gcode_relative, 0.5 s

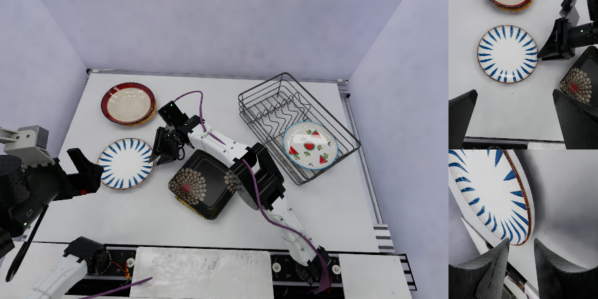R 323 188 45, -1 68 -73, 0 -73 -68, 28. L 183 287 274, 86 2 -52, 10 -98 15, 92. Camera -22 -45 789, 47 -1 -88, 3 -100 2

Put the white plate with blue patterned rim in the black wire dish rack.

T1 G91 G1 X-0.4 Y6.9 Z-9.6 A-0.2 B0.0 C0.0 S28.4
